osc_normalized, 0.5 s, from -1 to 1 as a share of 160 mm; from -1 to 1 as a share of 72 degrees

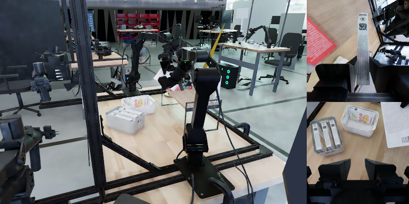R 36 -115 242, -20 61 -77, 94 35 4, 33. L 104 72 260, -34 -53 -77, -56 -55 62, 22. Camera -385 -1024 572, 33 87 -38, 94 -35 0

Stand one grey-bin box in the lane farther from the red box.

[-0.739, 0.322, -0.397, 0.014, 0.027, 0.175, 0.15, 0.327, -0.215, 0.094, 0.065, 0.388, 0.567, 0.60]
